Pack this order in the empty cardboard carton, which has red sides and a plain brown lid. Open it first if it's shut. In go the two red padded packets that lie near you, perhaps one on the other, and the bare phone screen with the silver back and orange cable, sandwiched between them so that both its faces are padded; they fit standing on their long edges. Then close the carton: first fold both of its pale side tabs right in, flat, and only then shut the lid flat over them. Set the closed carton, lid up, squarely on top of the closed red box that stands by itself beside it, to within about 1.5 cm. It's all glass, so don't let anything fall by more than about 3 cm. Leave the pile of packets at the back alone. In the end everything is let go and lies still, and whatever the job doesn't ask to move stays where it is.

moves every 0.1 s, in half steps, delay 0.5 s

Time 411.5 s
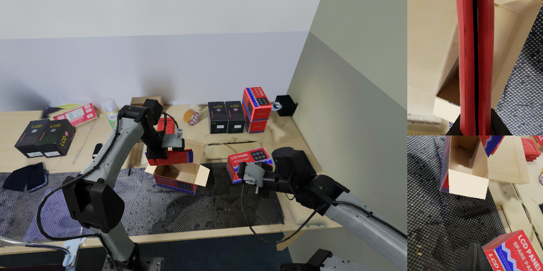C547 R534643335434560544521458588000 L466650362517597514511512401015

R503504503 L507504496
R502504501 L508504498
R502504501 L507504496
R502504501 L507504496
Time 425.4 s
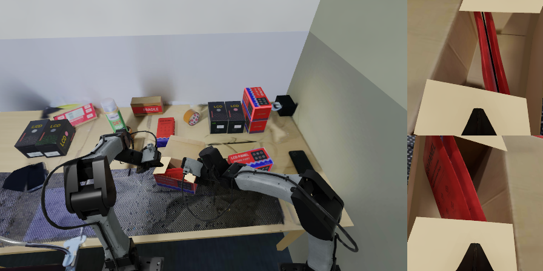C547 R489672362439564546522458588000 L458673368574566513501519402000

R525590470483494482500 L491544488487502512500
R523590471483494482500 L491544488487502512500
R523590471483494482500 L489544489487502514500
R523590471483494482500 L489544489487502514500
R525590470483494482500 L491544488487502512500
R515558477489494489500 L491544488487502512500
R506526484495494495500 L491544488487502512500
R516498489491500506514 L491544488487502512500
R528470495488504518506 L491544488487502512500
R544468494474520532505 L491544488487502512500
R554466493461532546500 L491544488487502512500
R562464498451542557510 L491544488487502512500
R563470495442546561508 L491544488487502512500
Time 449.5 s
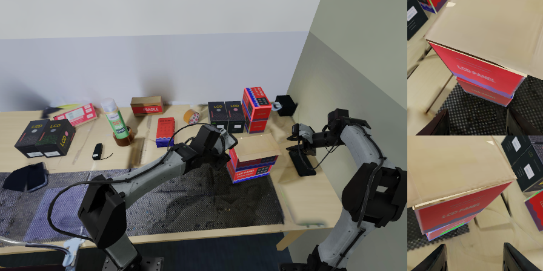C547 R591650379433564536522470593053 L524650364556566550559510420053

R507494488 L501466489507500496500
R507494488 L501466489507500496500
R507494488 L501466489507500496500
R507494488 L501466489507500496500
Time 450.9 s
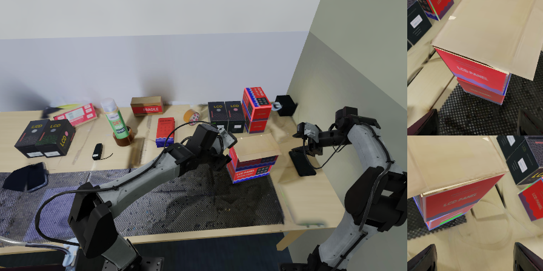C547 R594647378436566539523468592059 L523643361557564552560511421060

R498506492 L502496499
R498506492 L502496501
R498506492
R498506492 L502496501
R498504492 L502496501
R498502494 L502496501
R499500498 L502496501
R499500498 L502496501
L502496501
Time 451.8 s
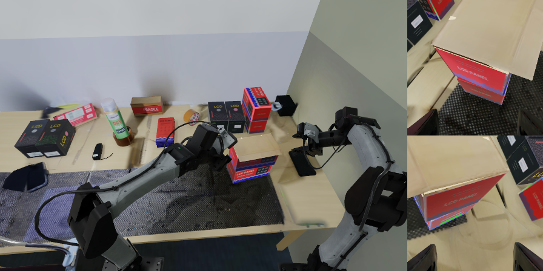C547 R594648378435566538523469592059 L523644361557564552560511421060

L502496501
L502496501
L501496502
L501496502
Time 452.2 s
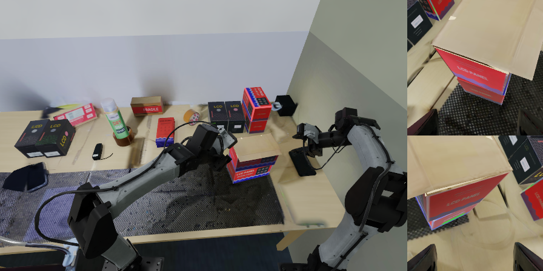C547 R594648377435566538523469592059 L523644361557564552560511421060

L501496502
L501496502
L501496502
L501496502
L501496502
L501496502
hold
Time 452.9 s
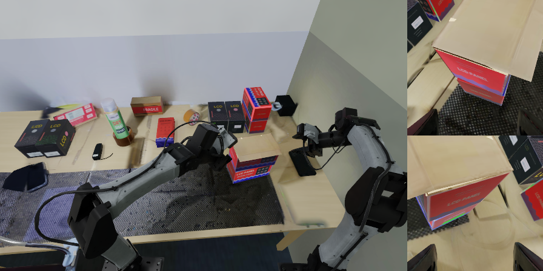C547 R594648377435566538523469592059 L523643361557564552560511421060

done
